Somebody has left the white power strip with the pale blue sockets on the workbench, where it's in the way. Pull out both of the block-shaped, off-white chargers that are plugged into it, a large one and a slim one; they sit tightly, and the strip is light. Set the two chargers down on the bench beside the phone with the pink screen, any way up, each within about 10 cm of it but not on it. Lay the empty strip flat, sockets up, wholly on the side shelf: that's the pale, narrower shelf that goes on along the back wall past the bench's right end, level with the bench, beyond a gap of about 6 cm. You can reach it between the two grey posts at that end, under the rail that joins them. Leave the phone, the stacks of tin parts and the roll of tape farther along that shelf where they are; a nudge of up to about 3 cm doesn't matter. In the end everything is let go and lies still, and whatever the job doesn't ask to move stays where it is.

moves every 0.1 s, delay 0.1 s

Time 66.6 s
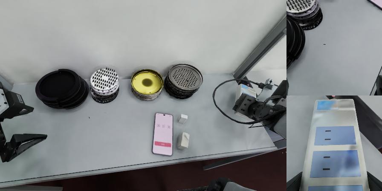C556 R608619322534573559586501449067 L434595290555571545564499423098

R530455531517509487490
R531452532518508486490
R531450533518508486490
R530451532518508486490
R528451531518507487490
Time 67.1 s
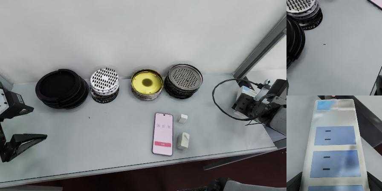C556 R612622323539574555582500443067 L434595290555571545564499423098

R526451529518506487490
R524450528517504487490
R523449528517503487490
R522449528517503487490
R521450527517503487490
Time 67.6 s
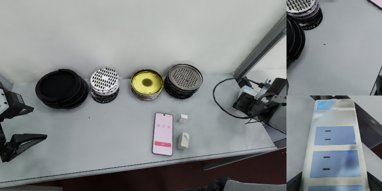C556 R613621324542572555580499440067 L434595290555571545564499423098

R519455524516502488490
R514464518513502490490
R510474512510501493490
R506480509508501495490
R504484507506500496490
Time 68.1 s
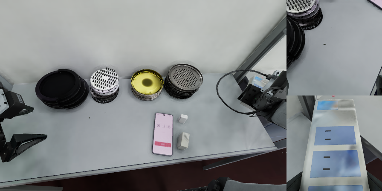C556 R617614330548563560579499438067 L434595290555571545564499423098

R503488504504500497490
R501491503503499498490
R500494501
R500496500
hold
